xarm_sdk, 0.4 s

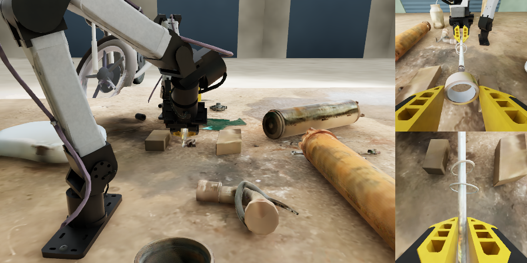R 145 -169 102, -10 64 -77, 99 12 -3, 10. L 114 84 139, 11 -95 -31, -99 -11 0, 47. Camera 251 -934 330, -9 95 -28, 100 10 0
right.set_servo_cartesian([144.5, -168.8, 101.5, -178.1, -40.0, 95.9])
right.set_gripper_position(92)
left.set_servo_cartesian([114.0, 84.4, 139.0, 179.2, -72.2, -82.7])
left.set_gripper_position(426)

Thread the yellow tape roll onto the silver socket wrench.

right.set_servo_cartesian([144.4, -168.8, 101.4, -178.1, -40.0, 95.9])
right.set_gripper_position(0)
left.set_servo_cartesian([117.1, 54.3, 135.4, 179.3, -71.8, -82.9])
left.set_gripper_position(329)
